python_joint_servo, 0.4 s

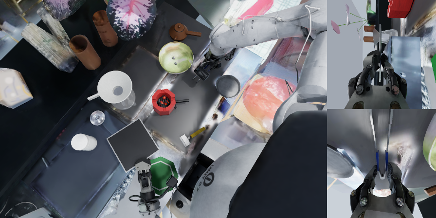R joints -132 21 97 -95 -48 -39 23, 312 -485 18, 0 0 -100, 98 -17 0, 29. L joints 78 -30 -20 -115 156 32 -23, 297 83 133, 71 -70 0, -1 -1 -100, 3. Camera 246 16 885, 14 -20 -97, -81 -58 0
right.servo_j([-2.311, 0.362, 1.690, -1.662, -0.842, -0.688, 0.393])
right.gripper.move(0.029)
left.servo_j([1.361, -0.529, -0.346, -2.015, 2.717, 0.556, -0.396])
left.gripper.move(0.003)

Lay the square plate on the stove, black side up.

right.servo_j([-2.321, 0.378, 1.681, -1.659, -0.834, -0.670, 0.379])
right.gripper.move(0.026)
left.servo_j([1.184, -0.585, -0.327, -1.924, 2.569, 0.518, -0.045])
left.gripper.move(0.000)
